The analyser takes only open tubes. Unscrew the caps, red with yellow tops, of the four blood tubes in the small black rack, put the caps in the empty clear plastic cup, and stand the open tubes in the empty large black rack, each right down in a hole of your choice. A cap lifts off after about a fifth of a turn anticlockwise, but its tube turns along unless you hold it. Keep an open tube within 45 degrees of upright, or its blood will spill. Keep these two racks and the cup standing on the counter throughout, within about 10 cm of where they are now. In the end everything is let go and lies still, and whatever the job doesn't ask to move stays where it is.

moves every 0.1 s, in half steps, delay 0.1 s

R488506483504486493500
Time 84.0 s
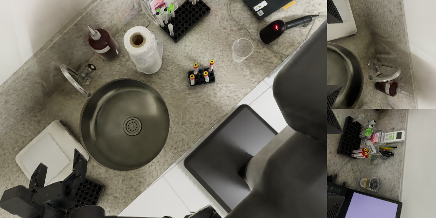C578 R545659375430557543553502585103e621647279 L404664246473560576593496536103e499653196

R475514464509472486495
R470520455510464482491
R471526450508464481491e566466533
R471524453511466480489e562464541
R473524452511464480493
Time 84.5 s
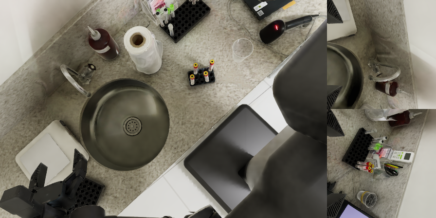C578 R538662366429564529527488595093e631642285 L404664246473560576593496536103e499653196

R471522450508464481491
R471522453508464481494
R468520453510464482491
R470518455511464483493
R468518453510464482491
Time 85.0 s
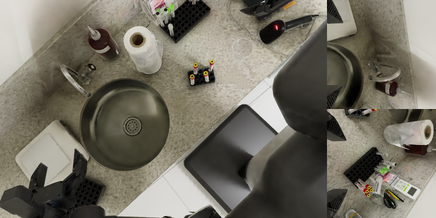C578 R530667354433573513494477597082e639634300 L404664246473560576593496536103e499653196

R470520455510466482493
R469518456511466483491
R470518455510464482493
R470518457510464482491
R471516460511464483493
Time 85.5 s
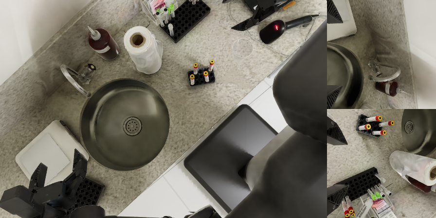C578 R523671343443582501461472588070e637627319 L404664246473560576593496536103e499653196

R470516457512464482491
R469516459512466482493
R468514461511466483491
R468514461511464483493
R468514461511464483491
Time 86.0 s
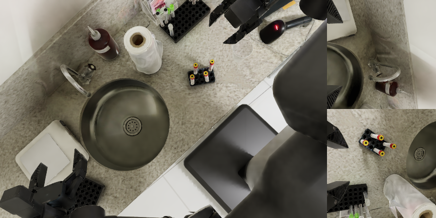C578 R516676332458591494432474568058e624624335 L404664246473560576593496536103e499653196

R465514458510464485494
R465514458510466485491
R466514459511466483493
R466514456511464483491
R465514458511464483493
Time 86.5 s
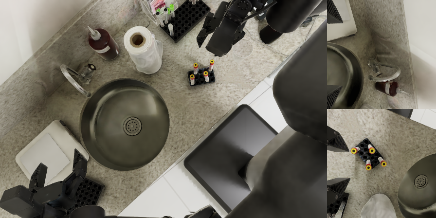C578 R509680321475597492411481542046e606626342 L404664246473560576593496536103e499653196

R466516459511466483491
R466516459511466483493
R479508475506478492500
R481506479505482494493e451476519
R482510478506480489495e439470520
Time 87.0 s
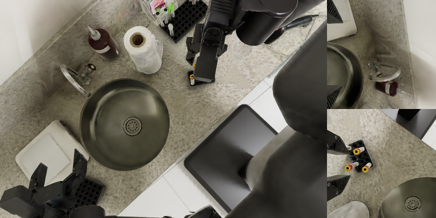C578 R503684312488599493402490518036e589627344 L404664246473560576593496536103e499653196

R478506479510478490500
R486504489507486495500
R490504490504490495494
R493506489504490493494e463472514
R490506487502488494500e459466515
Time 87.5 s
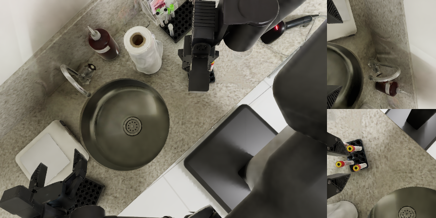C578 R500685308496600496400496504029e579623346 L404664246473560576593496536103e499653196

R490502497505490497500
R492502494505492497500
R493504489504492495500
R492504491504492495500e468474507
R494504492503494497500e470468511
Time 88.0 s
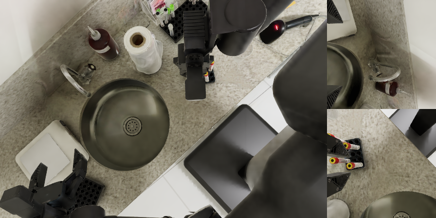C578 R498686305500600499400499497028e572618348 L404664246473560576593496536103e499653196

R495498503
hold
hold
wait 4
L502504507499502502500e500500497
L507518526496510505500e502498491
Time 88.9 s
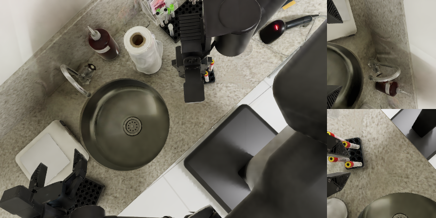C578 R498686306500600500400500496028e569615349 L403664246473560576593497536103e499653195

L520536555491522508500e504496480
L536556582488532511500e505494468
L561570605490542515500e509490461
L591586619494546513500e513488453
L626596624500548510500e515484450
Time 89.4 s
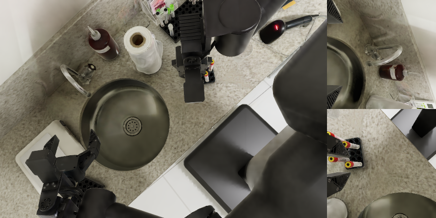C578 R498686306500600500400500496028e569615349 L414676269487561578599511508103e501651188

L661600619506548505500e518482447
L692596604513544497500e520480444
L713588582518538491500e519476443
L720574554518530484500e519474446
L711560526518522478500e518474450
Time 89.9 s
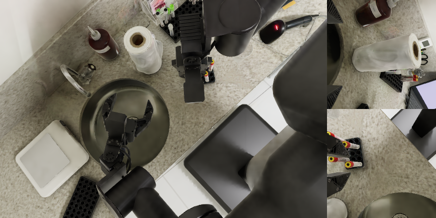C578 R498686306500600500400500496028e569615349 L459695296515548587596513476103e505647176

L691542507516516477500e516476456
L658530493511510478500e512478463
L617518487508504481500e509482471
L570510488505502488500e505488481
L532510490e502494491
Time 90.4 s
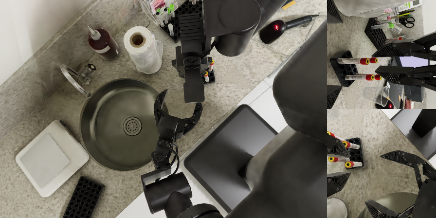C578 R498686306500600500400500496028e569615349 L493700297528534590595501470103e507642169

L508504496
hold
hold
hold
R500506500 L504506508498500499460
R500514500 L506510518498500499460
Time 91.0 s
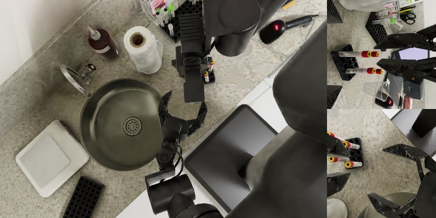C578 R497686306499600501400500496028e569615349 L495701296529534589595500469099e508642169

R501518498 L504508527500500500460
R503518497e495490503 L503506528500500500460
R503516497e493488505 L503506528501500498462
R500514503 L504508529503500500472
R500514500 L506508528502500501485
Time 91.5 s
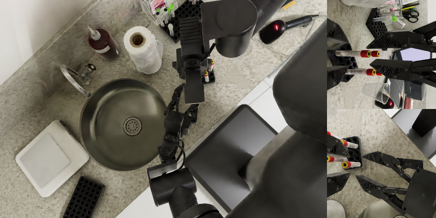C578 R498690306500600501400500496028e568614349 L496704302529534589595499469032e508645173

R501516498 L506504528500500500495
R503518497 L504504529
R503518497498500499500 L504506529
R501510496498500499473e496496502 L502504520502500501472
R501504496498498499473e496492502 L500500510502500501472e490502502
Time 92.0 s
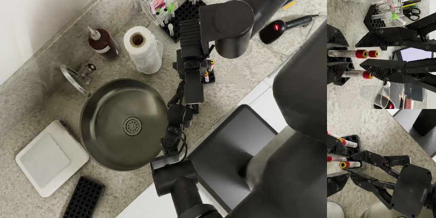C578 R498694306500600500400500496020e568615349 L498706307529534589595499469019e508647177

R498498499500498500481 L499498504500500500481e490500500
R498498499500500500487 L500498503500500500490
R498500499500500500487 L499498502500500500490
R498500499500500500487 L499498502500500500490
R498498499499452502490
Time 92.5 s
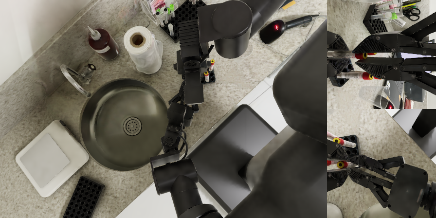C578 R498694306501600500400501496014e568613350 L498706308529534589595499469011e507647177

R498498499499410502490
R500498503500432500490
R501498506500432500490
R500500503500448500490
R499498504500434500490
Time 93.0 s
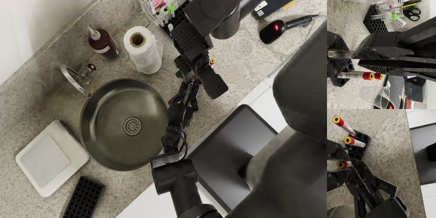C578 R498694306500600499421500439015e565606352 L498705308529534589595499469011e506647177

R499500502502408501490
R499500504503434500490e465482492 Le487498497
R497500503501432498490e459486484 Le487498497
R498502499498404499490
R497498503500390500490
